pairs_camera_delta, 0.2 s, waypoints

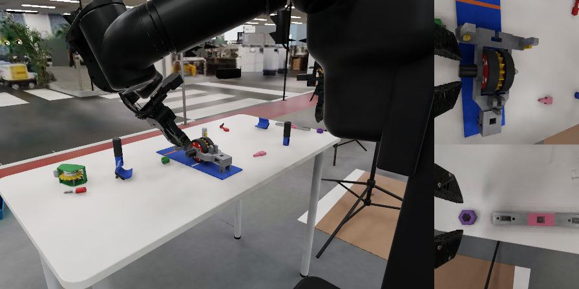R 475 -111 1333, 0 94 34, 58 -28 77, 42. L -107 9 945, 45 64 62, 68 21 -70, 33. Camera 403, 0 -94 -34

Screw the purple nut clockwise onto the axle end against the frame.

R: position x=+3 y=+20 z=+8 rotation rx=-0.1 ry=-0.3 rz=+0.5 grip=-1 | L: position x=+0 y=+0 z=+0 rotation rx=-0.1 ry=-0.1 rz=+0.4 grip=+1
